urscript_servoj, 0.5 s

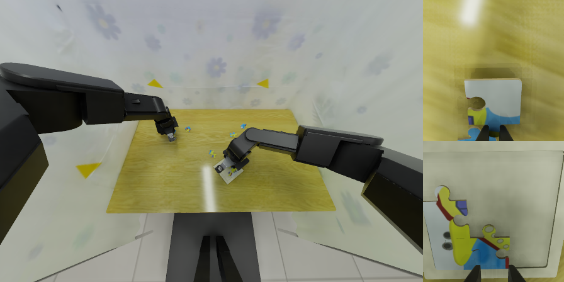R joints -45 26 85 -91 -28 57 66, 409 -85 41, 1 0 -100, 80 60 1, 17. L joints 70 -28 -115 67 -37 -47 24, 585 244 31, 2 1 -100, -42 91 0, 6. Torso joints 40. Base. Camera 218 25 596, 49 -1 -87, 0 -100 1
servoj([-0.7893, 0.4602, 1.4751, -1.5962, -0.4832, 0.9867, 1.1446]) # right
rq_move(212) # right
servoj([1.2180, -0.4967, -2.0018, 1.1606, -0.6480, -0.8230, 0.4106]) # left
rq_move(239) # left
set_torso([0.040])
set_base([0.000, 0.000, 0.0000])

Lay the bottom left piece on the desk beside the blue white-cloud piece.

servoj([-0.7765, 0.4513, 1.4784, -1.5956, -0.4650, 0.9793, 1.1373]) # right
rq_move(209) # right
servoj([1.1838, -0.4865, -1.9819, 1.1135, -0.6623, -0.8066, 0.4267]) # left
rq_move(246) # left
set_base([0.000, 0.000, -0.0005])
